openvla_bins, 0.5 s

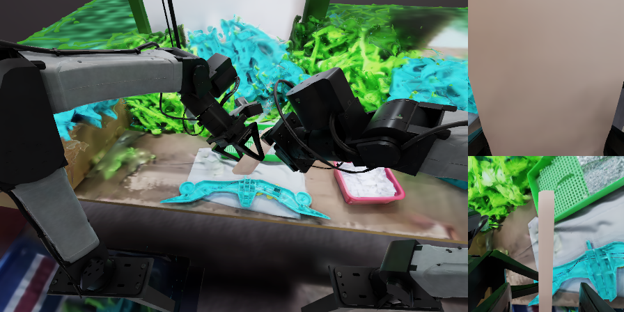R 86 -27 475, -38 -4 92, 67 68 31, 48. L 34 0 498, 65 70 31, 49 -7 -87, 78. Camera 553, -1 -64 -76

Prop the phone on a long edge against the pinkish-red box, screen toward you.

128 128 128 128 128 128 125 128 128 128 128 128 128 172
